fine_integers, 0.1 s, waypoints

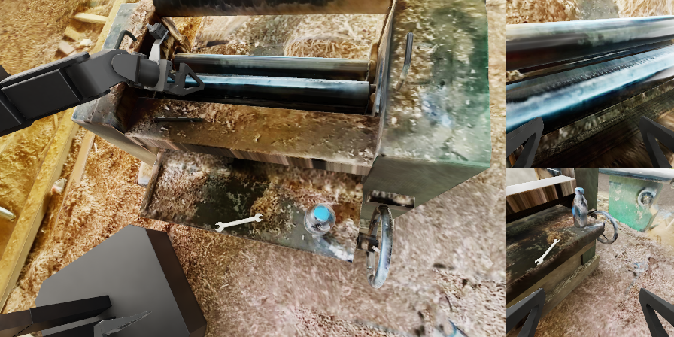R 440 -236 146, 93 -2 -37, -2 -100 0, 99. L 734 231 130, 56 -5 -83, 46 -81 36, 99. Camera 758 -264 651, -1 38 -93, 84 -51 -21
44013,-23615,14611,25914,-257,17578,9895,73407,23138,12971,26779,8384,7988,9863

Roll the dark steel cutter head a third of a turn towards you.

44013,-23615,14611,25914,-257,17578,9883,73364,21869,14519,26725,8151,8119,9997
